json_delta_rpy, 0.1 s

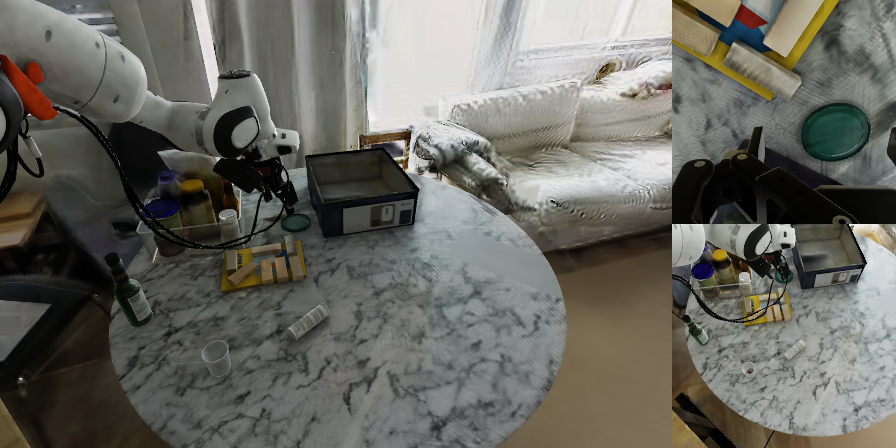R 770 31 106, 18 1 -98, 14 99 3, 89. Camera 230 -571 602, 65 51 -57, 60 -80 -2

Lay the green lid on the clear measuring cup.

{"arm": {"position": {"x": 3.8, "y": 6.0, "z": -8.6}, "rotation": {"roll": -0.2, "pitch": -0.1, "yaw": 1.4}}}
